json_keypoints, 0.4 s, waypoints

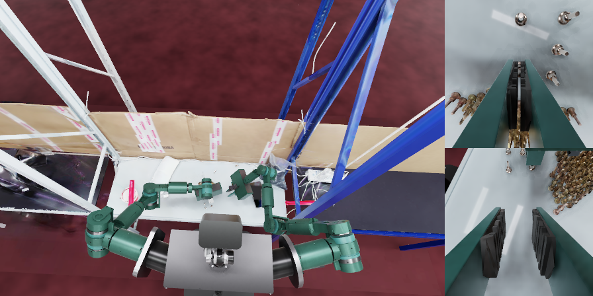R 344 -37 99, -18 51 -84, 94 33 0, 23. L 327 82 40, 0 -2 -100, -35 94 -2, 3. Camera -93 -2 1517, 46 1 -89, 5 -100 1
{"right": {"points": [365.8, -98.0, 200.0, 323.6, -44.4, 98.9, 364.0, -30.1, 98.7]}, "left": {"points": [326.7, 84.3, 159.8, 323.1, 93.1, 39.6, 331.1, 71.3, 40.0]}}

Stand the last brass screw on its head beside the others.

{"right": {"points": [366.0, -96.7, 200.1, 323.8, -43.5, 98.8, 364.0, -29.1, 98.7]}, "left": {"points": [327.8, 82.8, 150.5, 324.3, 91.0, 30.4, 331.6, 71.1, 30.7]}}
